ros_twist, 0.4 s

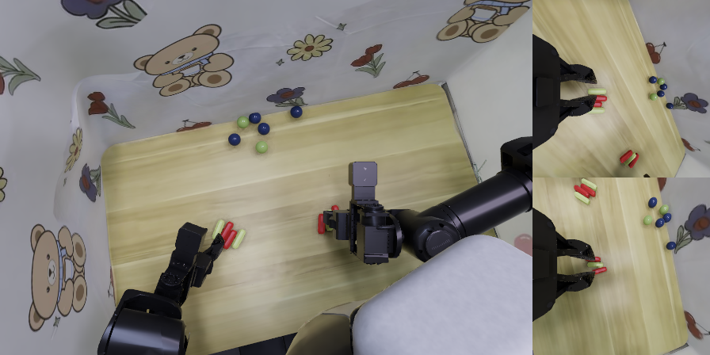R 257 -70 95, 26 -4 -96, -22 -98 -2, 26. L 283 243 52, 48 -32 -82, -56 -83 0, 27. Camera 197 125 956, 21 -5 -98, -22 -97 0

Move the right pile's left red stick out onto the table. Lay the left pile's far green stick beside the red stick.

right_twist: {linear: {x: -0.023, y: 0.057, z: -0.041}, angular: {x: 0.04, y: 0.10, z: -0.07}}
right_gripper: {position: 0.026}
left_twist: {linear: {x: 0.000, y: 0.000, z: 0.000}, angular: {x: 0.00, y: 0.00, z: 0.00}}
left_gripper: {position: 0.026}
